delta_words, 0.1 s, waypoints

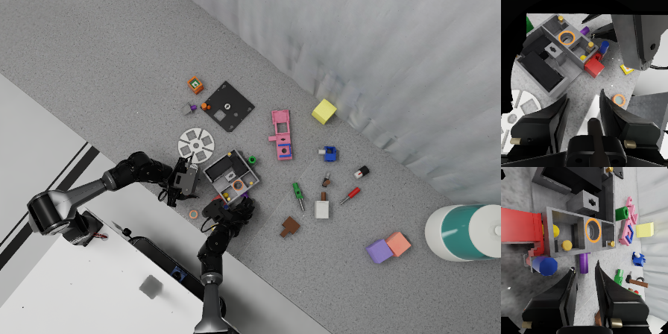R -1 1461 126, 36 68 64, 58 -70 41, 24. L -160 1427 172, 55 82 -13, -23 0 -97, 44. Camera 1503, 1 99 16, 100 -1 0

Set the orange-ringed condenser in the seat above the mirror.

R right 6 up 19 near 37 tipnear 3 cw 14 tipleft 12 close 1 L right 0 tipaway 0 open 1
